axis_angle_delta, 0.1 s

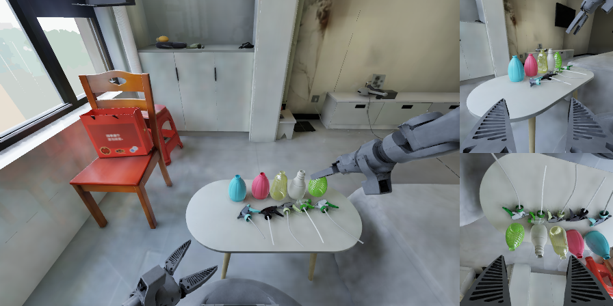R 555 -341 261, 56 11 -82, -20 98 0, 119. L 343 125 90, 74 -62 -26, -64 -76 0, 119. Base. Camera 41 23 734, 81 1 -59, 0 -100 -1

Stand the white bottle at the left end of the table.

right position: 0.0 0.0 0.0
base: 0.9 0.3 0.0
